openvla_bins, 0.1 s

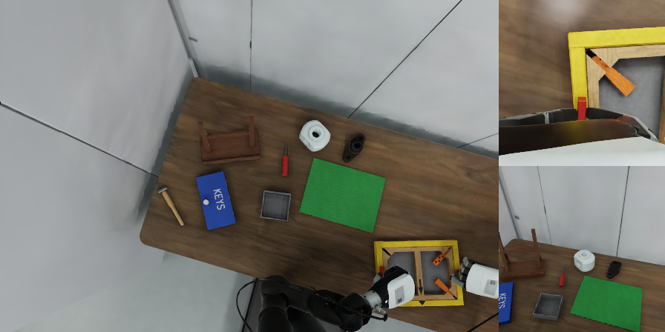R 651 336 1144, -2 23 97, -100 -4 -1, 9, tips -52 138 168, -49 165 164, -38 120 98, -57 127 97, -78 130 93. L 412 330 1115, 1 -2 100, 100 6 -1, 19, tips 60 132 170, 56 172 163, 42 123 105, 60 125 99, 80 126 100. Camera 1218, 0 -15 -99

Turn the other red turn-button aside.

128 128 128 128 128 128 24 128 128 128 128 128 128 128 128 128 128 128 128 128 128 128 128 128 128 128 128 128 64 128 128 128 128 128 128 128 128 128 128 128 128 128 128 128
